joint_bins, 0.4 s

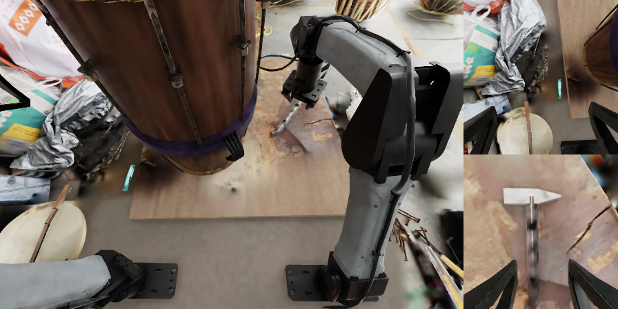R joints 6 131 117 -66 12 40, 486 -211 96, 19 -19 -96, -58 -81 5, 55. L joints 40 89 110 -89 17 38, 270 392 324, 46 1 -89, -1 -100 -2, 98. Camera 57 1 550, 46 0 -89, 1 -100 0

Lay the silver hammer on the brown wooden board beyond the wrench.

129 111 119 121 128 129 144 128 128 128 128 128 128 255
